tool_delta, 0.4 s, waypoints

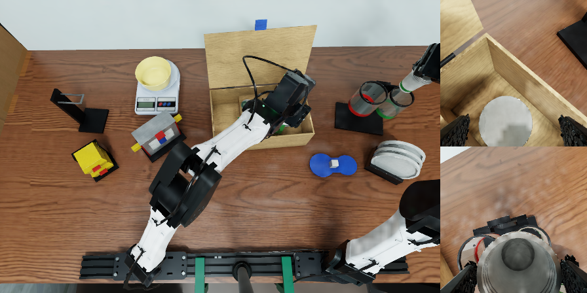R 475 514 375, 17 84 52, 91 7 -41, 54. L 203 679 387, 51 68 53, 73 -2 -68, 62. Camera 799, -3 94 35, 100 3 0

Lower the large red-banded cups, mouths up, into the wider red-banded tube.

R492514524493496498495 L500495502503499499501
